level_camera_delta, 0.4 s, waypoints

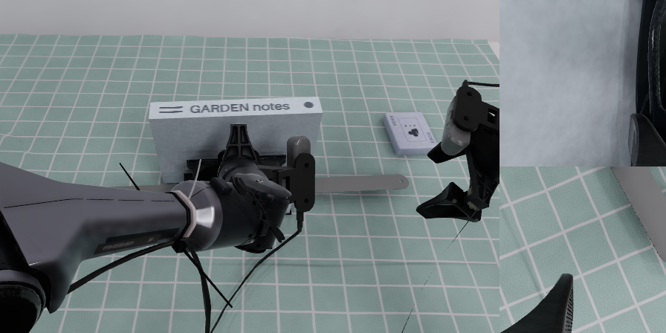R 270 456 350, -46 87 20, 40 0 92, 99. L -8 477 385, -8 64 77, 4 77 -64, 18. Camera 552, 2 78 63, 100 -2 0

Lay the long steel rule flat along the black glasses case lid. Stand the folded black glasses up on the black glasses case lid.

R500500499500500500501 L500502507500500499494
